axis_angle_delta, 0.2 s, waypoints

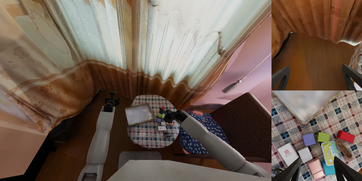R 449 -219 153, 31 24 -92, 87 -46 18, 57. L 599 279 222, 77 6 -63, -3 -99 -14, 89. Base. Camera 158 59 953, 60 0 -80, 0 -100 0

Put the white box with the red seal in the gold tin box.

right position: -1.8 0.8 -0.8; rotation: -0.31 0.39 0.87 8.3; gripper: 5.8
left position: 0.0 0.0 0.0; gripper: 8.9
base: 0.0 0.0 0.0
